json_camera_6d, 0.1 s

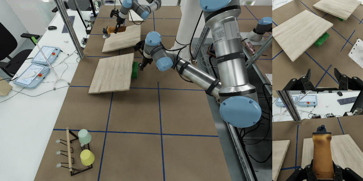R -201 -600 1394, -41 44 80, 17 -82 54, 55. L 68 -172 983, -5 28 96, 75 -62 22, 74. Camera 1000, -1 -57 -82
{"right": {"position": [-0.201, -0.600, 1.394], "rotation": [-0.895, -0.359, -0.265, 0.169, -0.823, 0.542], "gripper": 0.055}, "left": {"position": [0.068, -0.172, 0.983], "rotation": [-0.659, -0.731, 0.175, 0.750, -0.622, 0.224], "gripper": 0.074}}

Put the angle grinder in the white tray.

{"right": {"position": [-0.192, -0.621, 1.405], "rotation": [-0.885, -0.390, -0.254, 0.206, -0.818, 0.537], "gripper": 0.014}, "left": {"position": [0.068, -0.172, 0.983], "rotation": [-0.659, -0.731, 0.176, 0.750, -0.622, 0.224], "gripper": 0.075}}
